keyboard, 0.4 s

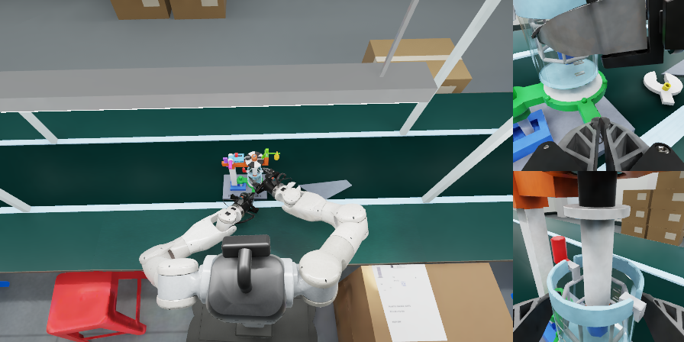R -18 1252 707, -67 25 70, 72 0 69, 72. L -32 1311 626, 47 47 74, 84 0 -54, 0. Camera 1395, -1 86 50, 100 1 0

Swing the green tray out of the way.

R> x41 L> d5 w4 q1
